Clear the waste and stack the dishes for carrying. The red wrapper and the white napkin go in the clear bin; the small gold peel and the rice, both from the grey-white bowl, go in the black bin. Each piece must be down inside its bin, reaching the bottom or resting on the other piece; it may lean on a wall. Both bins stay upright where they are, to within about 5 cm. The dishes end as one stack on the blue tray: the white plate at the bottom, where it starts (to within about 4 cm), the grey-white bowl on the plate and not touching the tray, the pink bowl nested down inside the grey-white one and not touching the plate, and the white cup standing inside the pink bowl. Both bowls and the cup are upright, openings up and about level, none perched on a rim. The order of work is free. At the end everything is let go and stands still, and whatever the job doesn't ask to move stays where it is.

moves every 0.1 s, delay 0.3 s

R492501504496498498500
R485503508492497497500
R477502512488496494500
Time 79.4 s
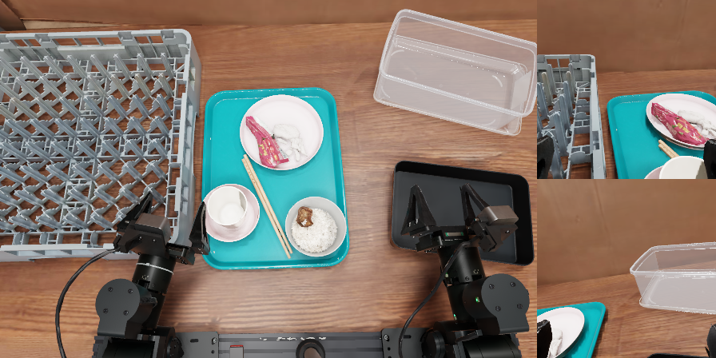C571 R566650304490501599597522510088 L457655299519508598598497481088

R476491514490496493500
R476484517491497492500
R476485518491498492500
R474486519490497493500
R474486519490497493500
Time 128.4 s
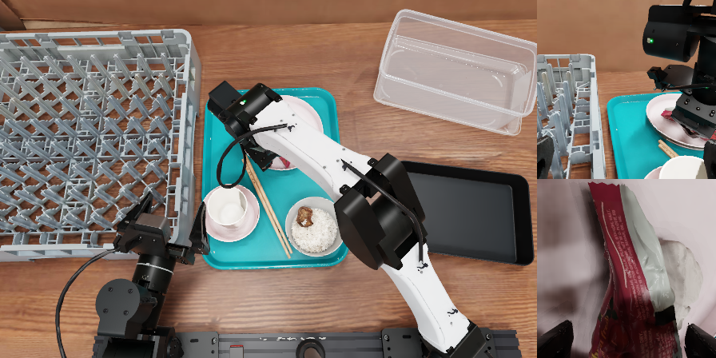C571 R503690339528592529573460556063 L457656299519508598598496481088

R502504501
R501504502
R501504503
R501504503
R501504502
R501503502
R501503502
R502503502
R502502503
R502503502
R501502502
R501503502
R502504504
R503505505
R503505504
R502505503
R501503502
R501502501
R501501501500499499495
R501501502500499499495
R501502501500499499494
R501502501500499499494
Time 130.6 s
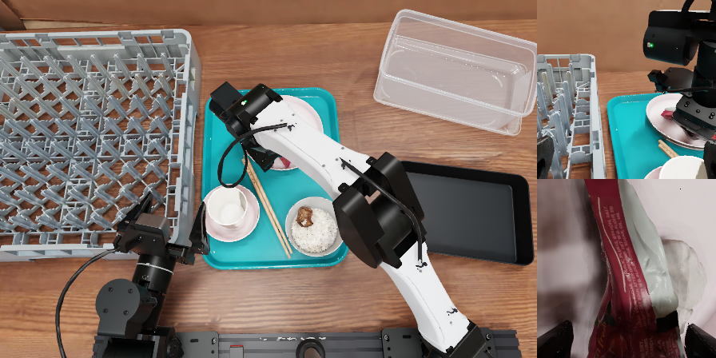C571 R504691339528592528573460556062 L457656299519508598598496481088

R501501501500499499494
R501502501500499499494
R501502501500499499494
R501502500500499499494
R501502501500499499494
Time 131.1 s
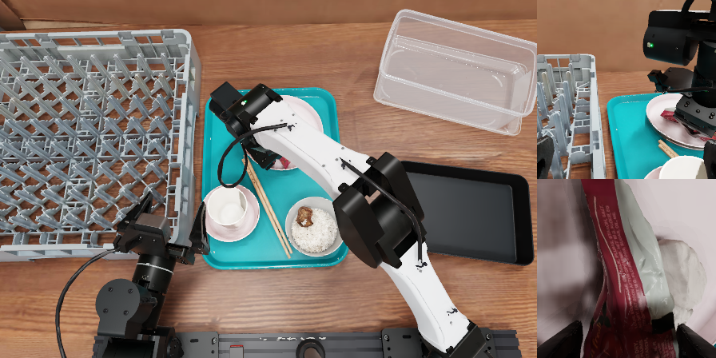C571 R504691339528592528573460556051 L457656299519508598598496481088

R502502500500499498495
R502502500500499498495
R502502501500499499507
R502502501
R502502500
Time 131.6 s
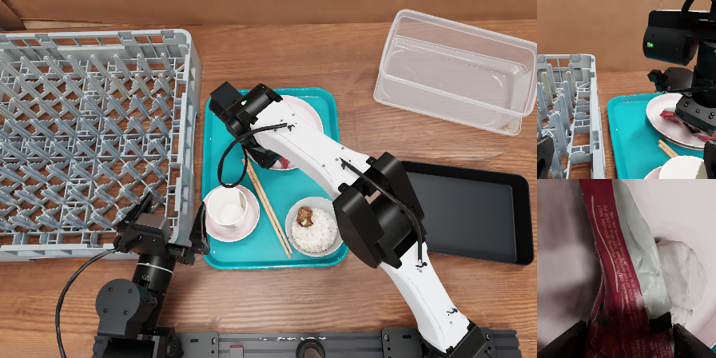C571 R504691339528592528573460556046 L457656299519508598598496481088

R502502499
R502501500
R503501500
R502501500
R502501500
R502501500
R502501500
R502501500
R502501500
R502501500
R501482502501500501500
R500463504502500503500
R502450507499499510500
R503441513498499518500
R504438510495498523500
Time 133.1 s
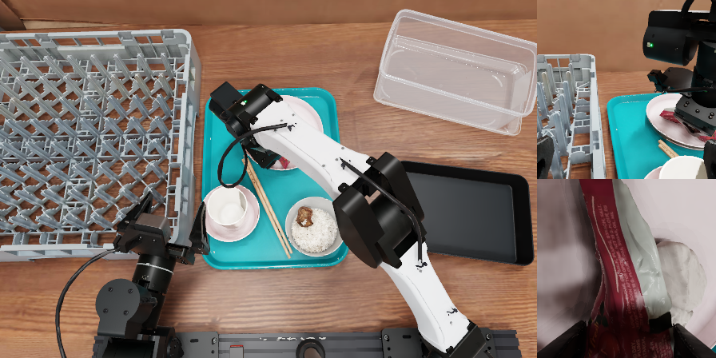C571 R504690339529592528572460556046 L457656299519508598598496481088

R500435507495498527500
R491455501497496521500
R486474496498496514500
R487490493498497507500
R488495493498497504500
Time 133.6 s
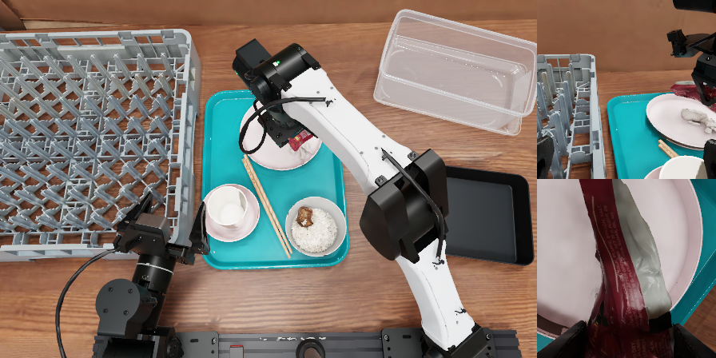C571 R509675343514597521579476557046 L457656299519508598598496481088

R489497494499498502500
R489499494
R489502494499498501500
R491503495
R492503496
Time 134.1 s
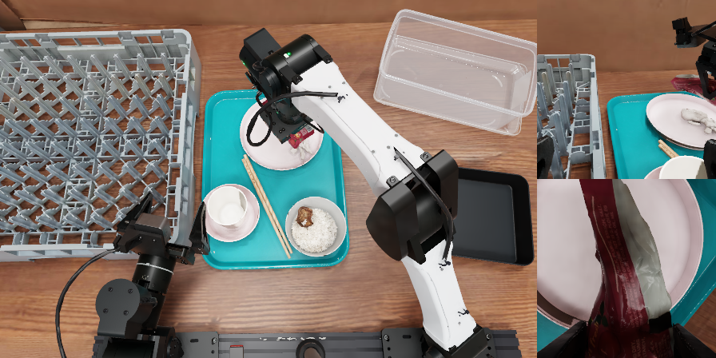C571 R508673342509598519579482558046 L457656299519508598598496481088

R493503496
R493503496
R494503496
R493503496
R493503496
R494503496
R494503496
R493503496
R494503496
R494503496
R494503496
R494503496
R499498499499498501500
R505493502500497501500
R519481510503495500500
R532469515505493501500
R542459520507493501500
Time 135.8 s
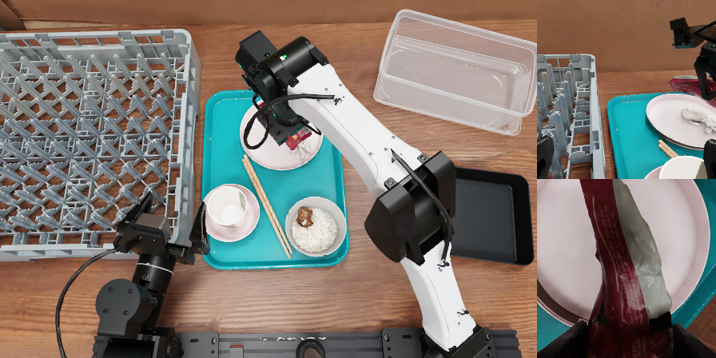C571 R507673342508598519578482560046 L457656299519508598598496481088

R545448523509492502500
R538451520509491502500
R532460517508491501500
R529468515507491500500
R529470516507491500500
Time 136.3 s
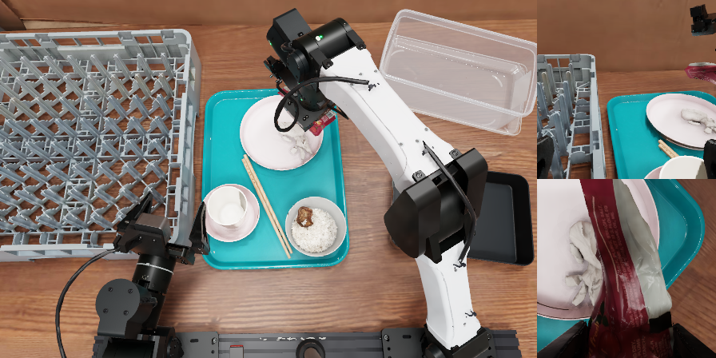C571 R519667348508597522574479564046 L457656299519508598598496481088

R531471517508492500500
R532473516508492500500
R532476514507492500500
R533480512506492499500
R532483512505492498500
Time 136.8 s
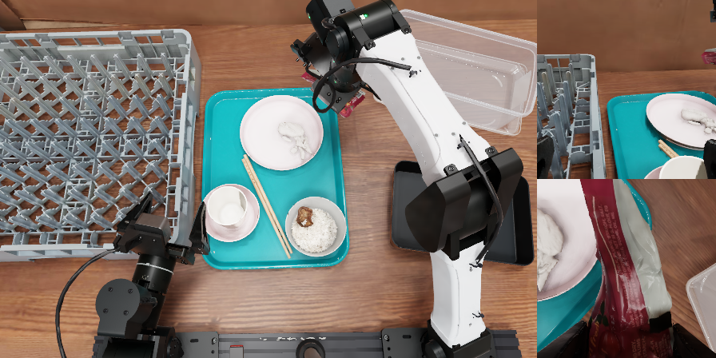C571 R531662355508596528568474569046 L457656299519508598598496481088

R532484512505492498500
R532483512506492498500
R532483512506492498500
R533482511506492498500
R532481512506492498500
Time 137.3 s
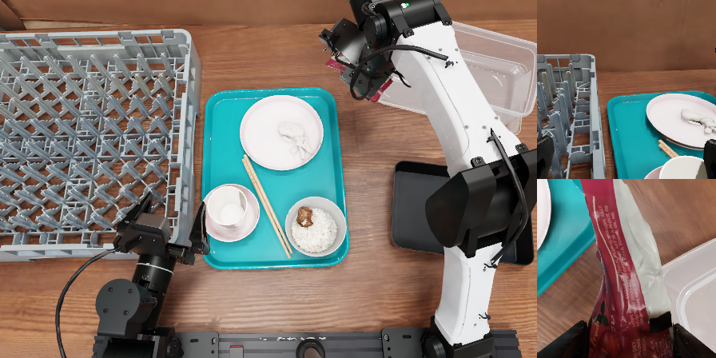C571 R544661362509594533562469572046 L457656299519508598598496481088

R532481512505492498500
R531482512506491498500
R530482515507491498500
R530483515506492498500
R531485514505492498500
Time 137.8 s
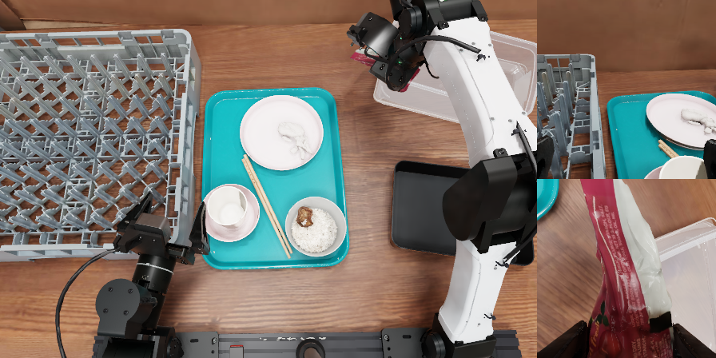C571 R557661368510592537555464575046 L457656299519508598598496481088

R531485517506492498500
R531488519506492498500
R530493519505492498500
R529497520504492498500
R530498520504492498500
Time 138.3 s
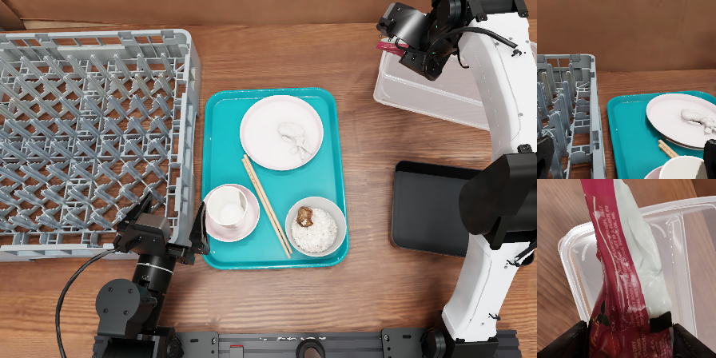C571 R570657373510590543548458577046 L457656299519508598598496481088

R530499520504491498500
R530500519503491498500
R528505518502492498500
R526511516501492498500
R521520512499493499500
